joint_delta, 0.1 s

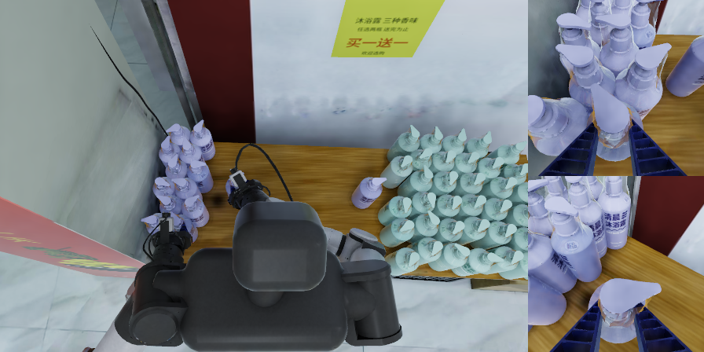R joints -33 -16 60 -95 6 52 -45, 400 92 182, 65 45 -62, 57 -82 1, 34. L joints 38 40 -19 -130 -25 31 34, 256 288 186, 79 0 -62, 0 -100 0, 33. Camera -40 3 1474, 34 -1 -94, -1 -100 0

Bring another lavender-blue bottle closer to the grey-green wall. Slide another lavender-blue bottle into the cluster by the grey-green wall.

R502498502501506495505520 L500500500500500500500520
